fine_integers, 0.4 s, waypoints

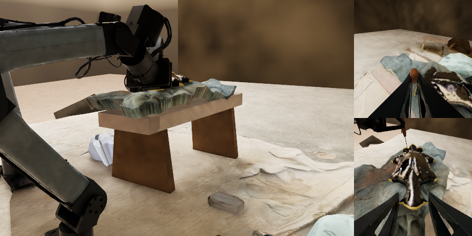R 283 -126 305, 72 52 -47, 63 -77 10, 57. L 413 35 372, 68 -71 -18, -70 -70 10, 13. Camera -189 -745 415, 64 73 -24, 75 -66 0
28314,-12590,30517,-23160,-9005,-14504,5703,41339,3470,37155,19341,-7065,15396,1336

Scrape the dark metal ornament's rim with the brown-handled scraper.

28356,-12593,30473,-23139,-9038,-14492,1626,38983,4828,37109,18745,-7418,15690,0
